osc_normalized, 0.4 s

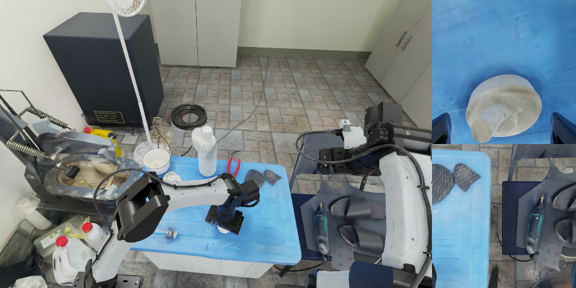R 277 -353 301, 46 -1 -89, 2 -100 2, 98. L 203 -41 25, -1 3 -100, -34 -94 -2, 72. Camera -126 -17 791, 69 2 -72, 5 -100 2

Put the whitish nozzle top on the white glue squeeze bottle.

[0.000, 0.000, 0.000, 0.000, 0.000, 0.000, -1.00, -0.002, -0.003, -0.003, 0.004, 0.003, 0.000, -0.45]
